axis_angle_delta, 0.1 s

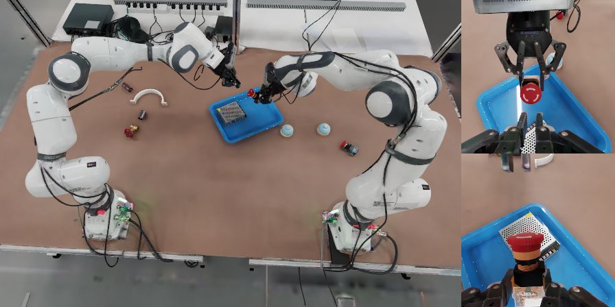R 524 -119 151, 4 61 -79, 100 -8 -1, 36. L 524 -18 240, -7 -63 -78, -100 10 1, 10. Camera -307 -29 1182, 45 2 -89, 5 -100 0

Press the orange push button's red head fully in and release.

right gripper: 0.0
left position: 0.9 -3.1 -2.1; rotation: -0.65 -0.27 0.71 1.4; gripper: 0.1
